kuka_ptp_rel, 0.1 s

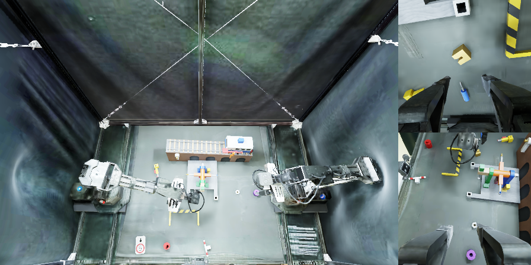R joints 6 -49 35 0 66 0, -27 -236 285, -6 59 -81, 99 12 1, 30. L joints -8 10 17 7 71 -4, -18 138 78, 15 16 -98, -98 15 -13, 40. Camera -228 7 1228, 44 0 -90, 0 -100 0

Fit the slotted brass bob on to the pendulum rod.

R: GRIP(31.2)
L: PTP_REL {A1 -0.72, A2 0.91, A3 -0.93, A4 0.77, A5 1.16, A6 2.90}
L: GRIP(42.7)
